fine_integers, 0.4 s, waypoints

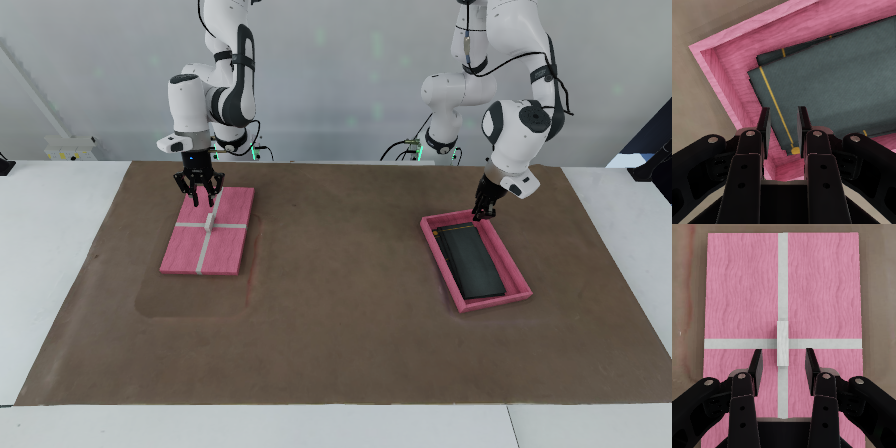R 412 -409 107, 46 -1 -89, -3 -100 -1, 42. L 453 403 109, 1 0 -100, 98 -17 0, 24. Camera 1056 -56 894, -58 4 -81, 2 100 3
41228,-40863,10731,30500,-475,7442,4155,45307,40289,10873,24061,20173,86,2397

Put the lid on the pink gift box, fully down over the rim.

41240,-40862,10744,30504,-489,7450,4228,48746,44792,10089,28817,12419,36,2327
